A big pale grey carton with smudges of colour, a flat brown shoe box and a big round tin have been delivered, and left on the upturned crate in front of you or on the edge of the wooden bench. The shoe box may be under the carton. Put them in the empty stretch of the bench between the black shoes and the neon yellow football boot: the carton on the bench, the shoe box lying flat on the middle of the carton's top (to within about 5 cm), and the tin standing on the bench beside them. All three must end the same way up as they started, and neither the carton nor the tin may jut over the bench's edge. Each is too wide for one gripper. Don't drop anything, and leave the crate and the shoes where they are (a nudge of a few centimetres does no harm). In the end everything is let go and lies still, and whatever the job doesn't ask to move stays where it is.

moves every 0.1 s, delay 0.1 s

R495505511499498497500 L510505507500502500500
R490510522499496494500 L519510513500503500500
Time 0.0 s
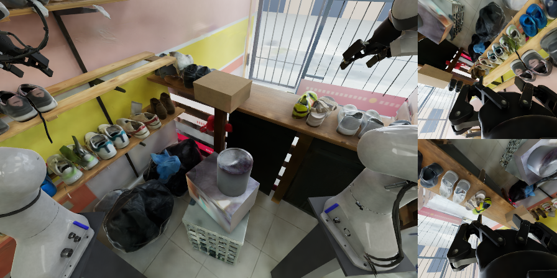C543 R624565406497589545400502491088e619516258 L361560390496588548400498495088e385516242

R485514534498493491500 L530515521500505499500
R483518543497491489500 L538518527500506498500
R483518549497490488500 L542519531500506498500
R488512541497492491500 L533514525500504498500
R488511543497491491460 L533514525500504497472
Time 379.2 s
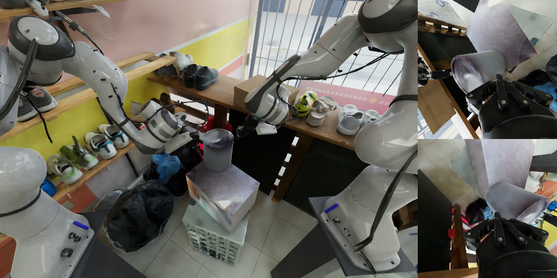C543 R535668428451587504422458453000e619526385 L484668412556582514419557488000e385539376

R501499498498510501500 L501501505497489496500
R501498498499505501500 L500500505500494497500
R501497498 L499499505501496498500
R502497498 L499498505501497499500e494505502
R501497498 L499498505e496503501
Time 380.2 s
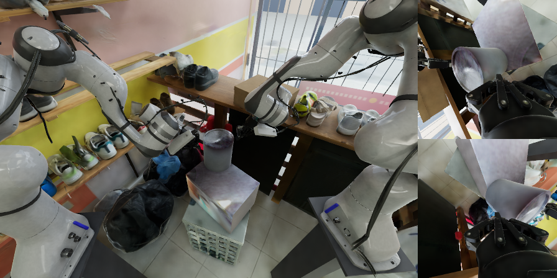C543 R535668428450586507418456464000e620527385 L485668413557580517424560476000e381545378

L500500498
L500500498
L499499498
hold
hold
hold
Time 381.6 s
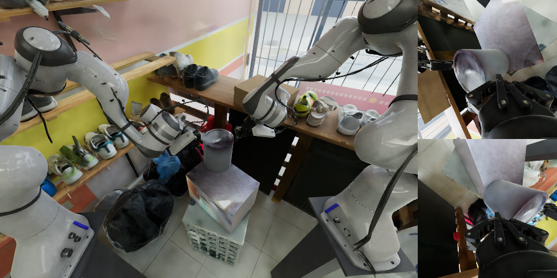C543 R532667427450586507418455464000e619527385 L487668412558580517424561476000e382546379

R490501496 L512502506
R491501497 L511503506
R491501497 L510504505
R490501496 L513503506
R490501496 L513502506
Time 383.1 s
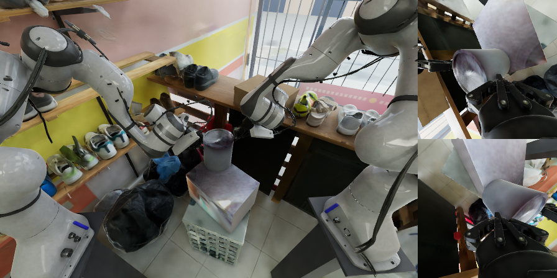C543 R531668426451587509417457464000e618528386 L489669413556581518423559476000e387545378

R490499495 L513497504
R490499495 L513497504
R490501496498497505500 L513499503500501497500
R489503496497496509500 L512501503500501497500
R489505496496496512500 L511502503500501496500
R489506496495494514500 L511504503501501496500
R489505497496494512500 L511504503501501496500
R489503497497495510500 L511504503501501496500
R489501498499496507500 L510503503500501496500
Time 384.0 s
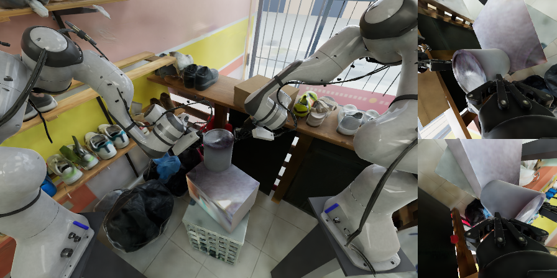C543 R531669425445583506421450465000e625533389 L489669413556581518423559476000e387545378

R490499498499496505500 L510502502500501496500
R490497498500496504500 L511502503500501496500
R490497497500495504500 L511502503500501496500
R490497497500495504500 L511501503500501496500
R490497497500496504500 L511501503500501496500
R490497497500496504500 L511501503500501496500
R490497497500496504500 L511501503500501496500
R490497497500496504500 L511501503500501496500
R490497497500496504500 L511501503500501496500
R490497497500496504500 L511501502500501496500
R482492491499494506500 L518494503501502493500
R474488486497492508500 L525486504501503491500
R461479480496491511500 L538473507502503488500
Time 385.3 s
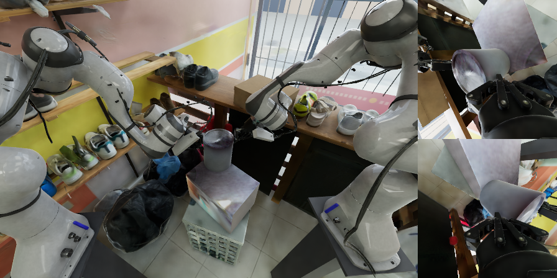C543 R531670426442582505422447466000e628536390 L489670413556581518423559476000e386546378

R448471474496489513500 L551460511503503486500
R444464473496489513500 L555451512504504485500
R439458471496488513500 L558443514505504485500
R439455469496488512500 L557439514505504485500
R440453467495488511500 L556437514504504486500
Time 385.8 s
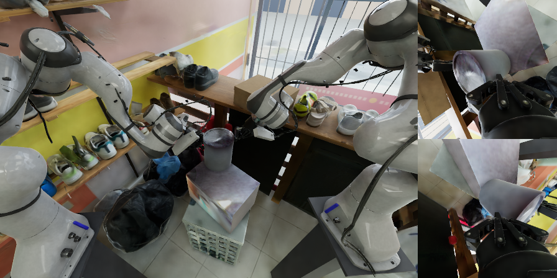C543 R531668427441580505424445466000e630535389 L490668413558580518424561476000e384546378

R441452463495488511500 L557436510504505487500e504485494
R442453459494488510500 L558436506504505487500
R444457451493489510500 L560439499503505488500
R446462445491489510500 L562442493502505488500e511487494
R448465438490490509500 L564446488502504488500
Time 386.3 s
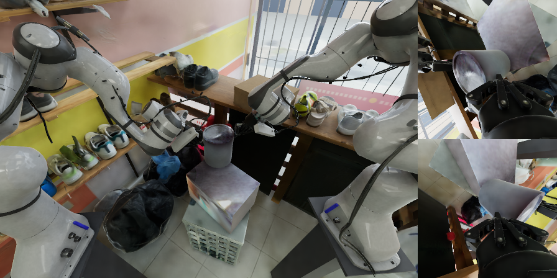C543 R530663428440580506424446463000e630532387 L490664414558579520424561477000e384543378

R450468433490490509500 L565449484502504489500
R451469429489490508500 L566450481502503489500e520491495
R453469427489491508500 L567451480503503490500
R454469426490491508500 L568450480504503491500
R454469426490491508500 L568451481504503491500
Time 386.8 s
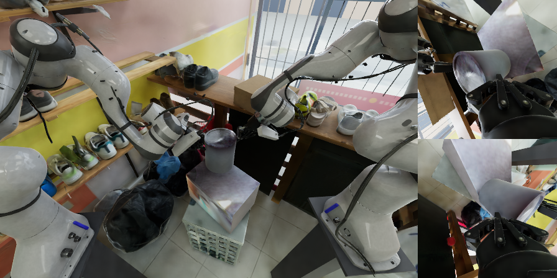C543 R533663418440580501424445465000e633530385 L492662404557580517424560475000e386541376

R453469427490492508500 L568451483505503491500
R452468429490492509500 L567452484505502491500
R451468432490492509500 L566452488505502490500
R450468435490491509500 L565451491505502490500e527487489
R448468442491491510500 L564451497505502489500e524485488
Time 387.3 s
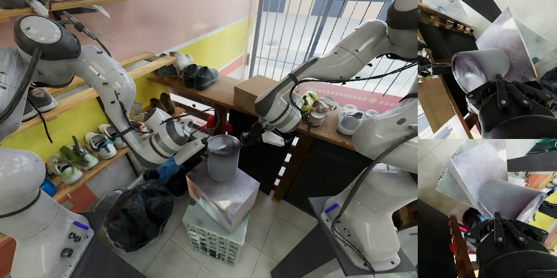C543 R536663406442581498423445468000e635528384 L495662392554582516421557475000e392539375

R447467447492492510500 L563451503505502489500
R444467454492492511500 L561451510506503489500
R442468459493492511500 L559452515506503488500
R439468466493492511500 L557453522506503487500
R437469471494492512500 L555455526506504486500
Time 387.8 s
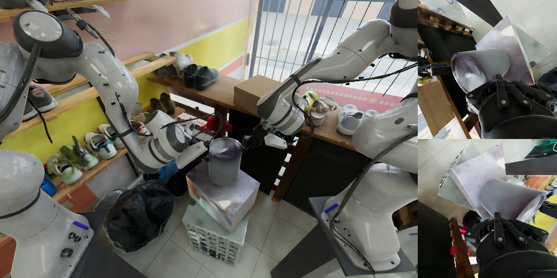C543 R537663402443582496423445468000e636527383 L497662387553583516421555474000e396536373

R434469477495492512500 L552456532506504486500e500498499
R431470482496492513500 L550457536506504485500e495500501
R427471488497492513500 L547457540506504485500
R424473491497491513500 L544457542505503484500
R422474494498491513500 L543457543505503484500
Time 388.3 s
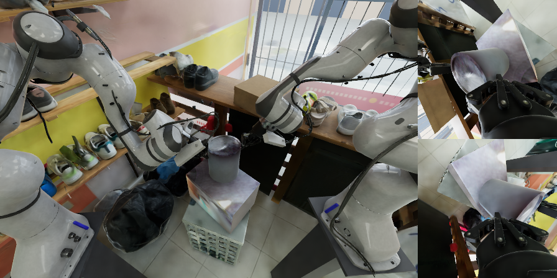C543 R536662406442582499423445468000e635527383 L495662392555582517422558476000e394536373

R422477495498491513500 L543457544505503484500
R424478495498491514500 L544458543505503484500
R425479495498490514500 L546459542504503484500
R427480494498490513500 L548460541504503483500
R428481493498490513500 L549461539505504484500
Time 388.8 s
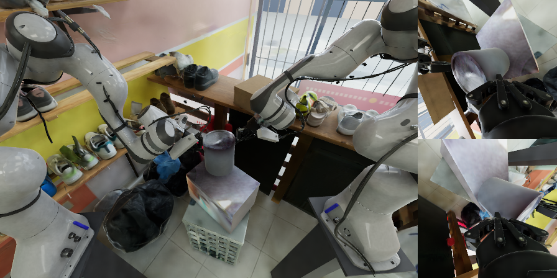C543 R530661416440580503424445465000e632529385 L490662402558580518424560476000e386537375

R430483489497490512500 L551465536505504484500
R431485486497489512500 L552468532505504485500
R434487480496489512500 L554472527505504485500
R436489476496489512500 L556473523505504486500
R439490472496489511500 L557473519505504486500e503525510
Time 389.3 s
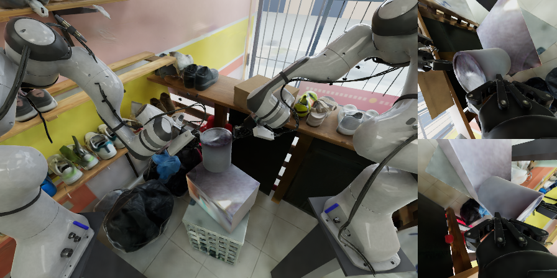C543 R528663422439579505425445464000e631533387 L487663408560578518426562476000e381540376

R440489470496489511500 L557472518505504487500
R444490470496490510500 L553475516504503488500
R449492471496491509500 L549477514503502490500
R472500483498493505500 L530491509502501494500
R495509495500496501500 L510504505501500498500
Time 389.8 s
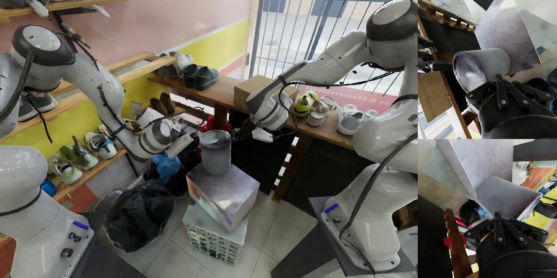C543 R527667422438579504425444465000e631537390 L486668408561578517426563477000e380544378

R494507495500496501500 L510503505
R493504496501496501500 L509501506
R491501498501496502500 L507501506
R489499498501496502500 L506501506
R489499498501496502500 L506501506
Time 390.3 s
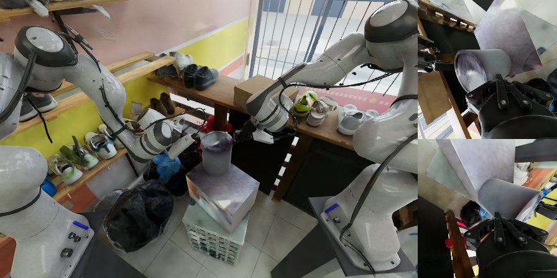C543 R528669421439579503425444465000e631538390 L487669408561578517425563478000e382544378

R489499498501496502500 L506500506
R489499498501496502500 L506500505
R489499498501496502500 L505500505
R488498498501496502500 L505500505
R488498498501496502500 L505500504
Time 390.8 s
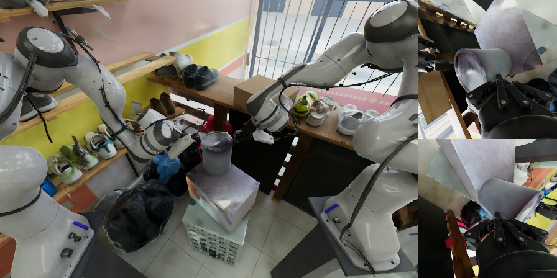C543 R529669421439579503425444465000e631538390 L487669408561578517426563478000e381545378

R488498498501496502500 L505499504
R488498498501496502500 L505499504
R488498498501496502500 L505499504
R488498498501496503500 L505499504
R488498498501496502500 L505499504
R488498498501496503500 L505499504
R488498498501496502500 L505499504
R481495491501495504500 L514494504502499497500
R474491485500493505500 L523489505503499496500
R460482479499492508500 L536476509504500493500
R447473473498490510500 L549463513505500491500
R443467472498490511500 L553455515506500490500
R439460470498489511500 L557446516506500489500
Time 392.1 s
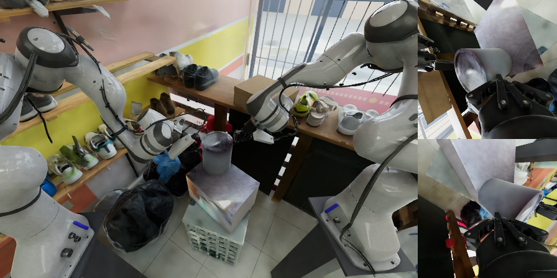C543 R529669421439580504425444465000e631537390 L487669409561578517426563478000e382545378

R439456470498489511500 L556442516506500489500
R439453468497489511500 L556439514506501489500
R442453464496490511500 L558436511505501489500
R444454459494490510500 L561434507504501489500
R449458451492490510500 L565437500504501490500
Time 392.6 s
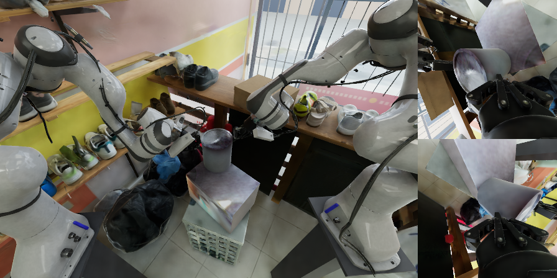C543 R528665424439579506425445463000e631535389 L487667411561577520426564479000e382544378

R453461445490490509500 L569440494503501490500
R459466437487490508500 L574443488503501491500
R464469432485490507500 L579445484504501491500
R468471428484490506500 L583446481504501491500
R500500500500500500500 L500500500500500500500
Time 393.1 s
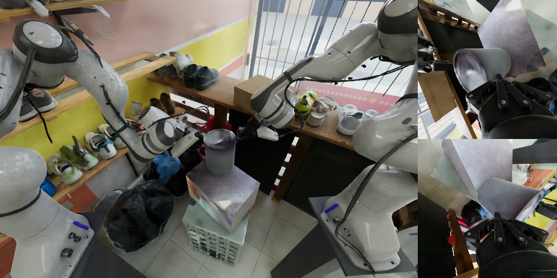C543 R532663420440580504424445465000e633531386 L491664407560578519426563478000e385541377

R500500500500500500500 L500500500500500500500
R507504510 L509492500
R502501504 L505496494
R498498502 L501499493
R495496502 L498499494
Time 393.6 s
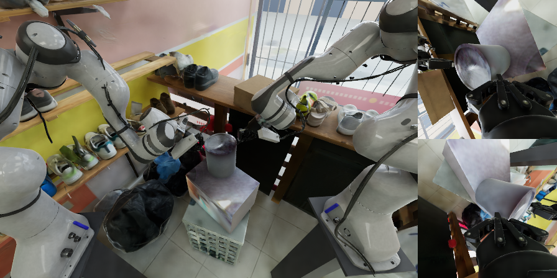C543 R533663416441581501424444467000e633530385 L491666406559578519425562478000e387541377

R495496501 L498500494
R495496501 L498500494
R504496504 L491500492
R512496507 L485499490
R518496508 L480499490
R519496508 L478499492
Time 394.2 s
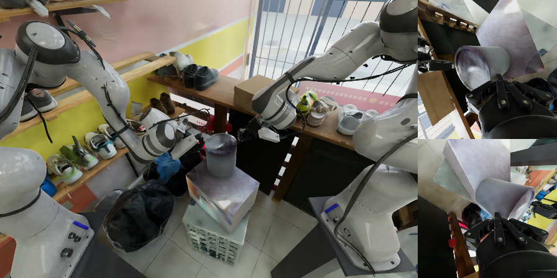C543 R534663417441580502424444467000e634530385 L491666405559578518425562478000e386541377

R514501506 L482502494
R510505505500497501500 L487504495500500501500
R508509504501497501500 L492505495
R508509504501497500500 L493505496
R508512504501497500500 L494506496500500502500e503498499
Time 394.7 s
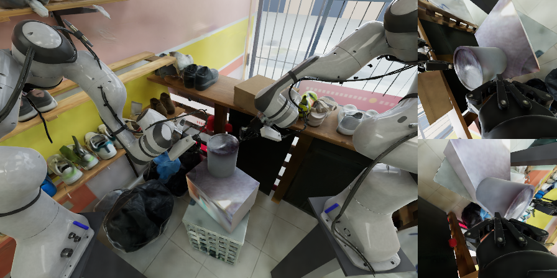C543 R535663418439580501425443467000e636530385 L488666403559579517425562477000e384541377

R508514504500497500500 L494507496e505498499
R508515505500497500500 L495509496
R507516505500497500500 L494509497500500503500
R508514505501497500500 L493508499
R508511504501497500500 L493505501
